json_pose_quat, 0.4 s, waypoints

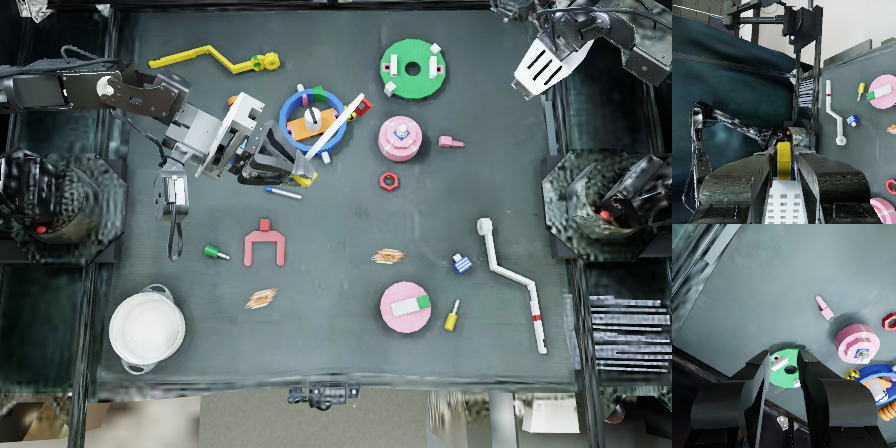R 158 -303 194, 12 14 -98, -72 70 1, 21. L -54 36 376, -37 -84 -39, -6 44 -90, 10. Camera -264 -1 990, 24 0 -97, -1 -100 0
{"right": {"position": [0.158, -0.303, 0.194], "rotation": [0.080, -0.386, 0.918, 0.040], "gripper": 0.021}, "left": {"position": [-0.054, 0.036, 0.376], "rotation": [0.175, -0.076, -0.829, 0.525], "gripper": 0.010}}

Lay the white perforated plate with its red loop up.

{"right": {"position": [0.163, -0.292, 0.199], "rotation": [0.119, -0.499, 0.858, 0.005], "gripper": 0.020}, "left": {"position": [-0.053, 0.034, 0.376], "rotation": [0.178, -0.071, -0.830, 0.523], "gripper": 0.000}}
